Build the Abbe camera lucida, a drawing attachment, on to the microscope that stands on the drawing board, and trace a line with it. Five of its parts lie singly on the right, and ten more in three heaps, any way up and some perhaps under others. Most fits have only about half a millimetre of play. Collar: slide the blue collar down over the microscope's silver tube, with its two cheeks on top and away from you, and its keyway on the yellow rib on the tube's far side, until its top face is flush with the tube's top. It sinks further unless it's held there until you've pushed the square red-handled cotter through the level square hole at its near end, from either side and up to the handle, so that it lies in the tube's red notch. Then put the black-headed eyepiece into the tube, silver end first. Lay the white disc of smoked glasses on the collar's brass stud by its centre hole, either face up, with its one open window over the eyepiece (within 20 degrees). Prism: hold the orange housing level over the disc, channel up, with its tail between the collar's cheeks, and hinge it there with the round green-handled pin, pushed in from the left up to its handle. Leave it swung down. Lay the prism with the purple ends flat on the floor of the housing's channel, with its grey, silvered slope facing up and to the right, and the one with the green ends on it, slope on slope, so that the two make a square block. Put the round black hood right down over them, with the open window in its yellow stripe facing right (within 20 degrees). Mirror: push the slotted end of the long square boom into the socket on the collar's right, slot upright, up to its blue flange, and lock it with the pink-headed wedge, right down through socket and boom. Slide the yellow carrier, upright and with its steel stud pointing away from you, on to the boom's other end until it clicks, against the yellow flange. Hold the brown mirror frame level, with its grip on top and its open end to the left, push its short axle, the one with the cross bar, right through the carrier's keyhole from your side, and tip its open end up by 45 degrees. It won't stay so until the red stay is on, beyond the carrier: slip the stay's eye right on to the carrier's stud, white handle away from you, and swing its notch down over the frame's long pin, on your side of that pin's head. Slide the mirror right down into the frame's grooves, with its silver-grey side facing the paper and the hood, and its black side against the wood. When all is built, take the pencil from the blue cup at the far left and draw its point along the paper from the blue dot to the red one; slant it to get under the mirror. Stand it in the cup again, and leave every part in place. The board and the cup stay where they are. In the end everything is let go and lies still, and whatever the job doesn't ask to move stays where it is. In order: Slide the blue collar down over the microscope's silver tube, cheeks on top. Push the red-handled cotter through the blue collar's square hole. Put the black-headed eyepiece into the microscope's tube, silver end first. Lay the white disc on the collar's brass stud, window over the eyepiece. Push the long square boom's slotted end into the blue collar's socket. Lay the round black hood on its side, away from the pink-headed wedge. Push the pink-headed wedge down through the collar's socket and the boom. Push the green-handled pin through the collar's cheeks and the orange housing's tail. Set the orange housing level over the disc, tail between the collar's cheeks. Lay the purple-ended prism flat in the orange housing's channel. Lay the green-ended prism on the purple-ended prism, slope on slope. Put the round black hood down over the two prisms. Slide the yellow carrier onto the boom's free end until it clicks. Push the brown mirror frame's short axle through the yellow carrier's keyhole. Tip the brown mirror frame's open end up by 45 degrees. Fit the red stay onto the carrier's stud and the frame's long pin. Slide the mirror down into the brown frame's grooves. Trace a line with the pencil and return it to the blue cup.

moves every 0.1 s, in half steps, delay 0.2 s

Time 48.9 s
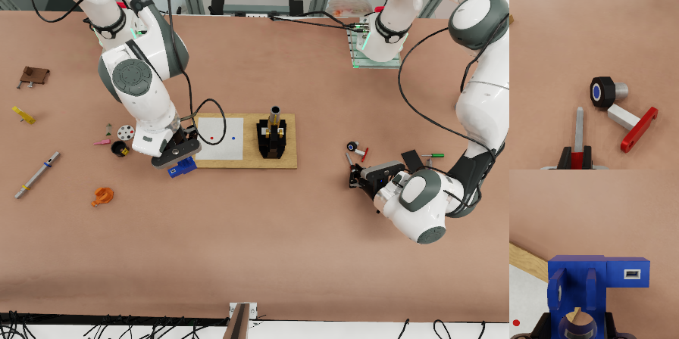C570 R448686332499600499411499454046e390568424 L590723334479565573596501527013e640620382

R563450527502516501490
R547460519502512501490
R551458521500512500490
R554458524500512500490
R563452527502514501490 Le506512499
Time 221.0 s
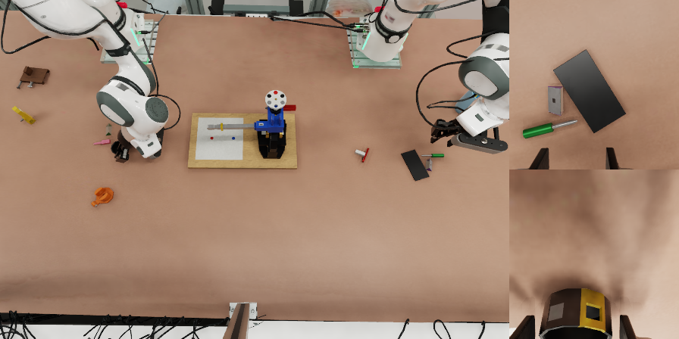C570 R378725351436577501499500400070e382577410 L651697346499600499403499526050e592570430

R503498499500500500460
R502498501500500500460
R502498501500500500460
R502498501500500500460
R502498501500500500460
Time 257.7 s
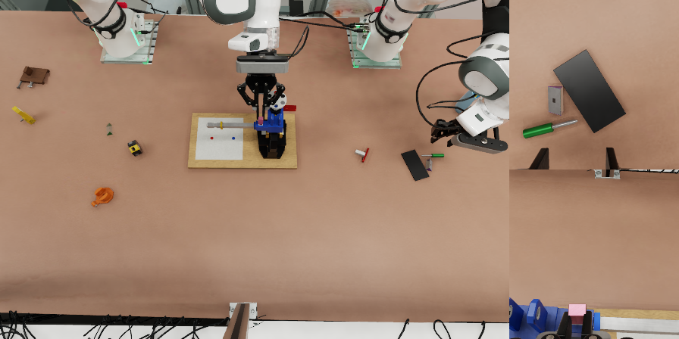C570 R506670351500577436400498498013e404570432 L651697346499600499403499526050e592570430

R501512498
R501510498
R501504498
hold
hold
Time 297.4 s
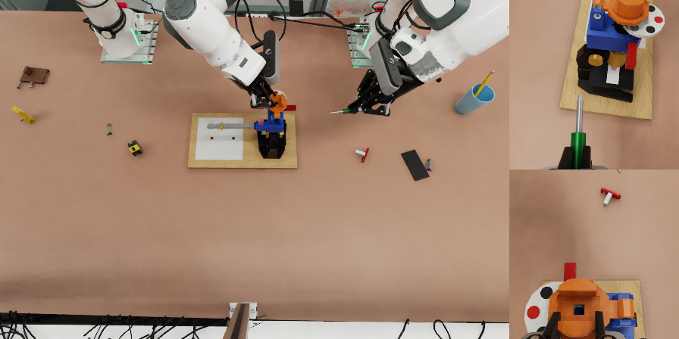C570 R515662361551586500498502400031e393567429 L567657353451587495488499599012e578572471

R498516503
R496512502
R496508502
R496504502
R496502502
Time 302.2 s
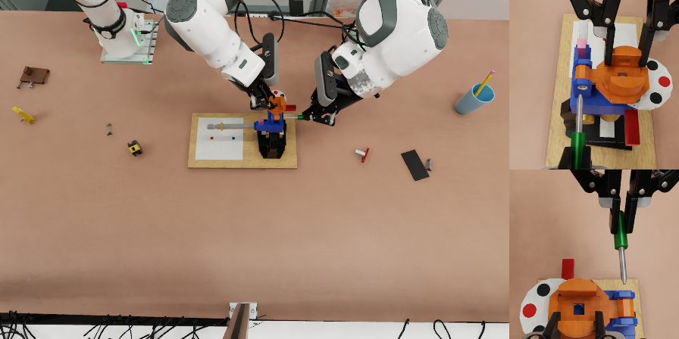C570 R515664361551586499498500400031e393567428 L537665352450587501498498600012e576573466

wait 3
L500500500
hold
L497500501
L494500501
L494500501
L493500500498502499490
L490500501
L490500501
L490500501
L491500499
L491500499
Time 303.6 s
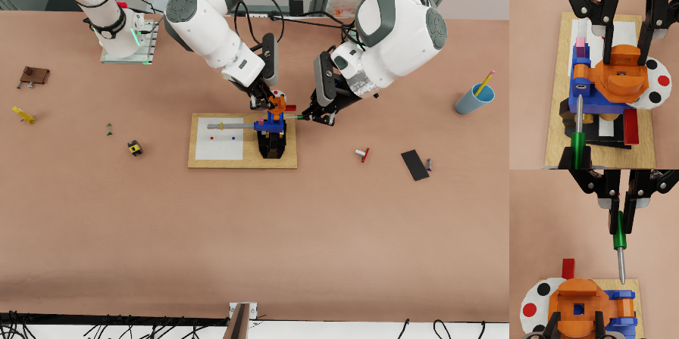C570 R515664361551586499498500400031e393567428 L537665352451587502499497600012e576573466

L494500498
L494500498
L496500499
hold
hold
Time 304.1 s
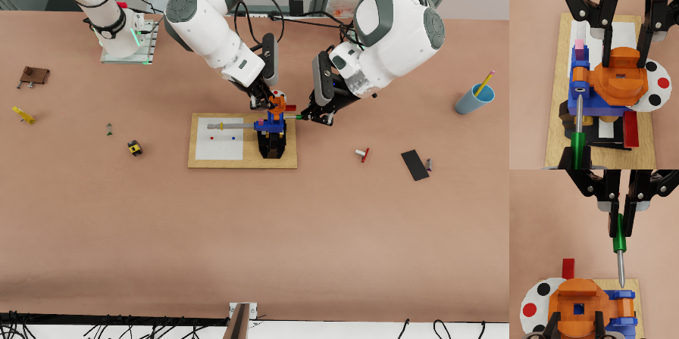C570 R515664361551586499498500400031e393567428 L536665352451587502499498600012e576573466

hold
hold
hold
hold
hold
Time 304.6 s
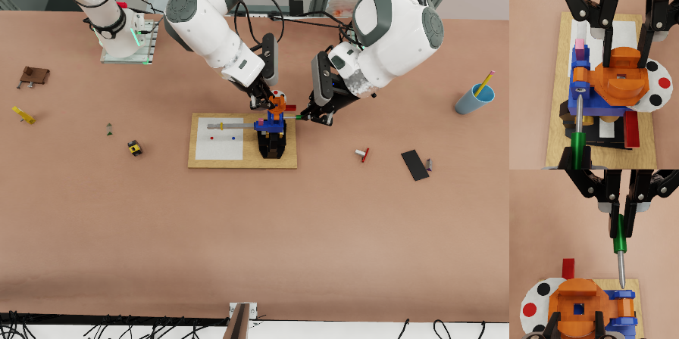C570 R515664361551586499498500400031e393567428 L536665352452588501499498600012e576574466

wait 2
L497498501
L496498499
L496496499
L494496498
L494498498499502502490
L493498500
L493500500
L493500500
L490500501
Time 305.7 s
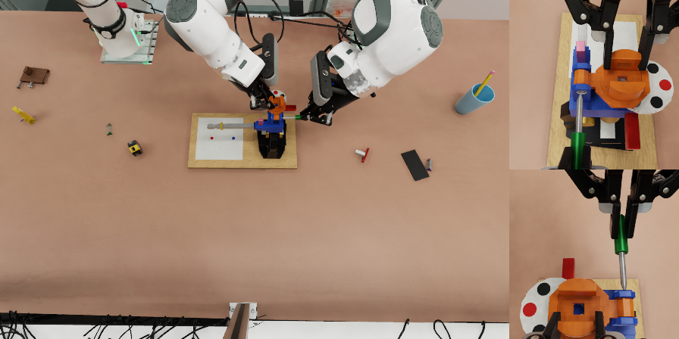C570 R515664361551586499498500400031e393567428 L536665352452588501500499600012e576574466

L490500501
L488500500
L487500498
L485500497
L485500497
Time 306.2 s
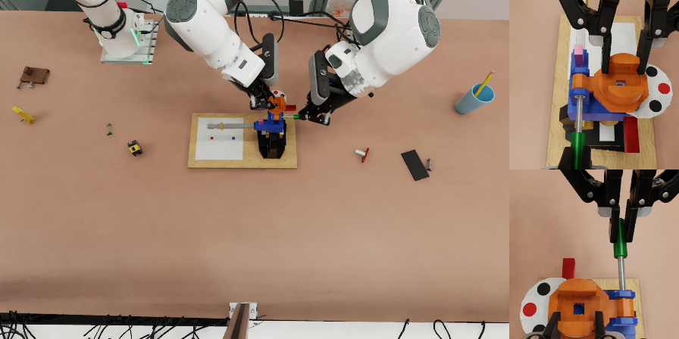C570 R515664361551586499498500400031e393567428 L535665352452588501500499600012e576574466

L487502498
L489502498
L494502498
L496502499
L497502498
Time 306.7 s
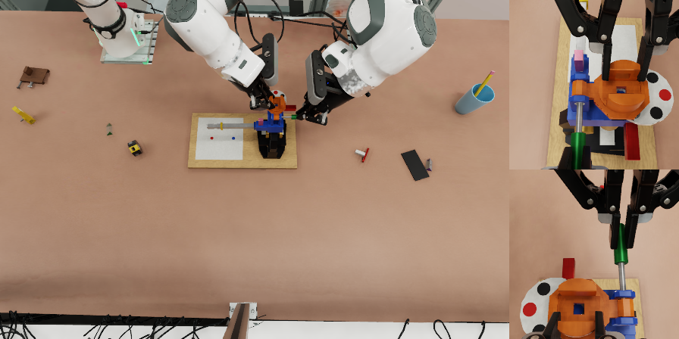C570 R515664361551586499498500400031e393567428 L533664352452588501500499600012e575574466

L497502498
L497502498
hold
hold
hold
hold
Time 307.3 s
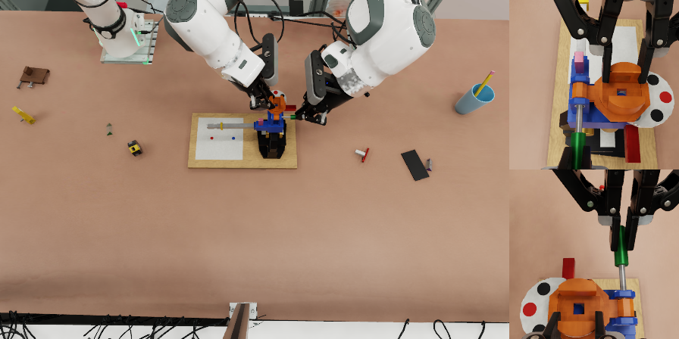C570 R515664361551586499498500400031e393567428 L532665352452587501500499600012e575574466

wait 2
L498500499
L494500498
L491500499
L486500500499500502490
L481500500
L477502499
L472502499499502504490
L468502501
L466500501
L474500500
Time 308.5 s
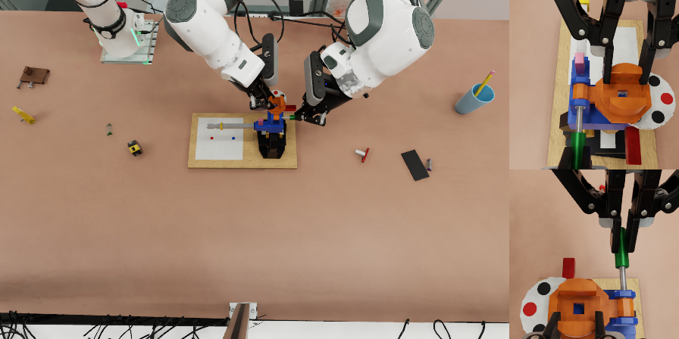C570 R514664361551586499498500400031e393567428 L531665352451587501500499600012e575575466

L481498500
L481498500
L480498501
L480498501
L483498501
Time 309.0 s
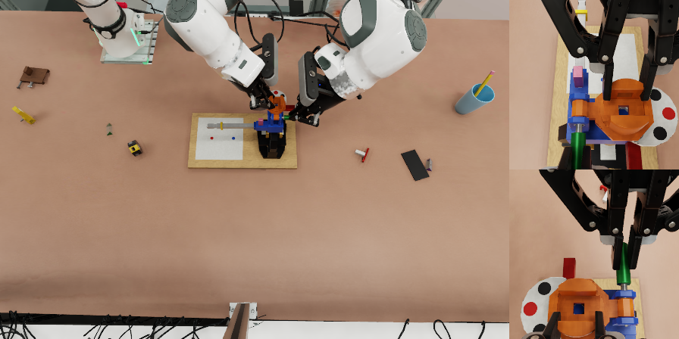C570 R514664361551586499498500400031e393567428 L528665352450587502501499600012e574575465

L486498500
L486498500
L487498501
L487498501
L487498501
L490498501
L493498500
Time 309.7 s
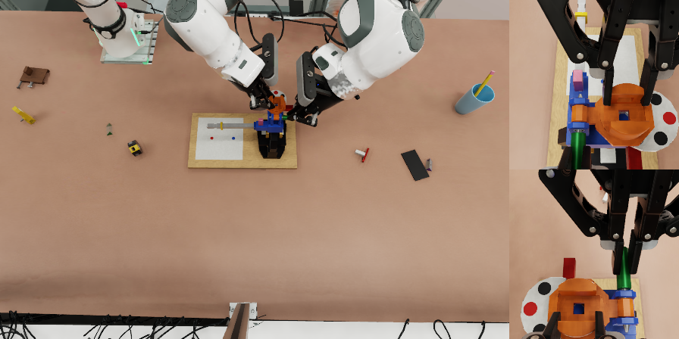C570 R514664361551586499498500400031e393567428 L526665352450587502501499600012e574575465

L496498499
L494498501
L494498501
L494498501
L494498501
L494498501
L494498501
L494498501
L494498501
L494498501
L494498501499498502514
L494498501499498502513
L494498501499500502513
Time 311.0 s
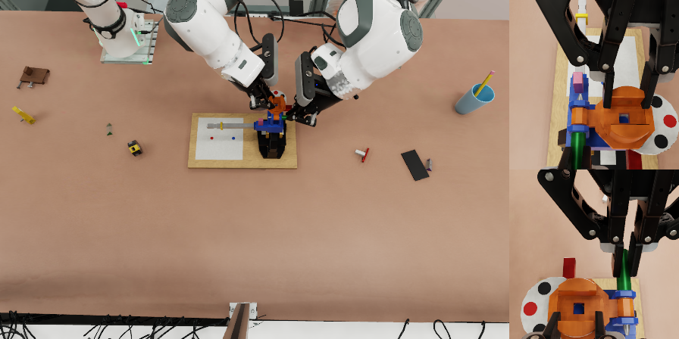C570 R514664361551586499498500400031e393567428 L526665352450587502501499600012e574575465

hold
L513498499
L516496498
L514496500
L513498502
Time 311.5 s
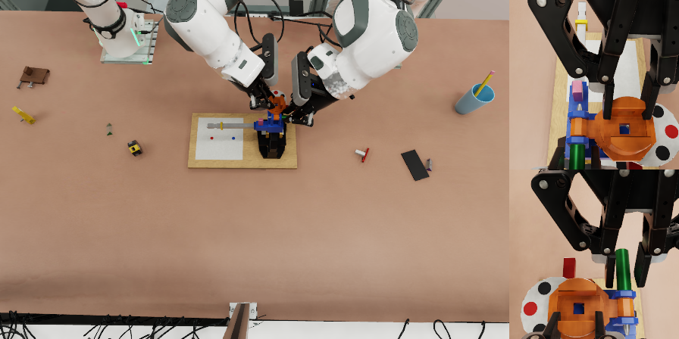C570 R514664361551586499498500400031e393567428 L524665352449586501501499600025e574576465

L512500503
L510504507
L509504508
L512496508
L514486507
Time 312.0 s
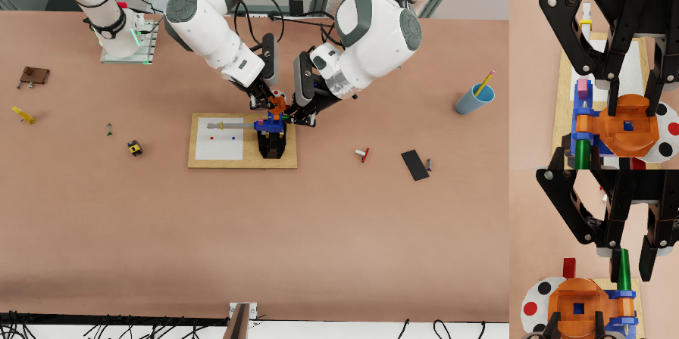C570 R514664361551586499498500400031e393567428 L525665351449586500500499600025e574576465

L523470508501500498500
L531458508
L543456507506492499531
L552460505508486498531
L563480503513474499529
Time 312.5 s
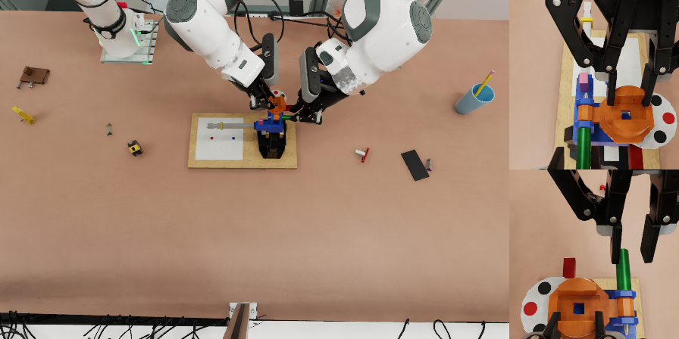C570 R514664361551586499498500400031e393567428 L529660351450586499499500600026e575575467

L571500501517466499515
L578518501520460499500
L583530502521456497500
L584534500521452497500
L585534498520450494500e501500503
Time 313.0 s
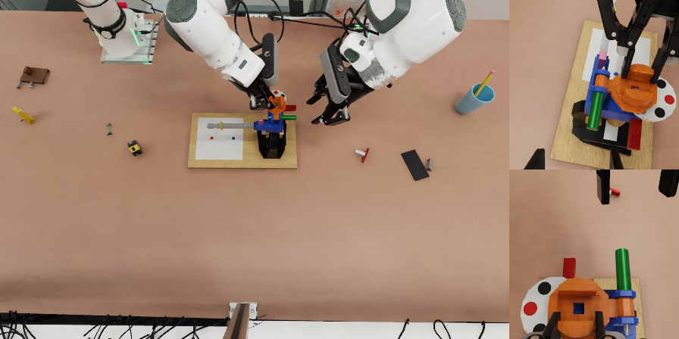C570 R514664361551586499498500400031e393567428 L541657349450586496481493598056e577573469

L585534494520450494500e497502501
L585532491519450493500
L586532489518450495500
L591534486519448493500
L595536483519448493500
